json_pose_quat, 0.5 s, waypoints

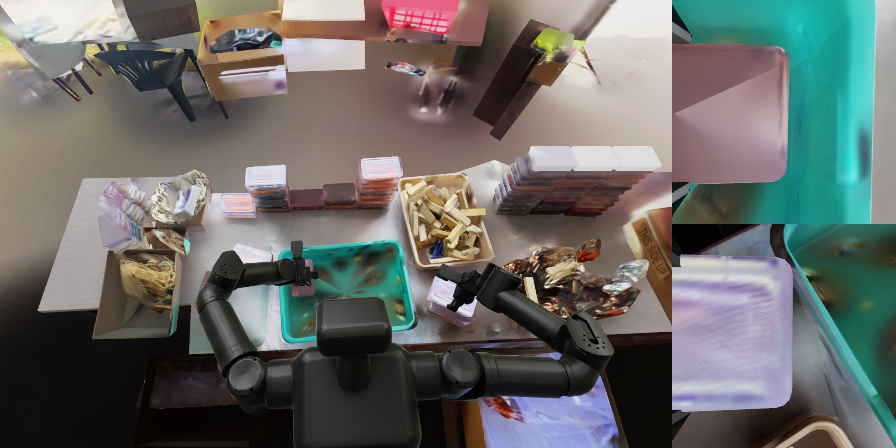R 282 -404 180, 9 17 -98, 88 -48 -1, 90. L 428 163 36, 20 1 -98, 6 -100 0, 94. Camera -41 34 1436, 46 -2 -89, -5 -100 -1
{"right": {"position": [0.282, -0.404, 0.180], "rotation": [0.053, -0.856, -0.508, -0.081], "gripper": 0.090}, "left": {"position": [0.428, 0.163, 0.036], "rotation": [0.004, -0.995, -0.031, -0.098], "gripper": 0.094}}

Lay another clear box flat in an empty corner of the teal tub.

{"right": {"position": [0.357, -0.309, 0.258], "rotation": [0.033, -0.935, -0.340, -0.095], "gripper": 0.075}, "left": {"position": [0.430, 0.167, 0.114], "rotation": [0.005, -0.995, -0.031, -0.099], "gripper": 0.106}}
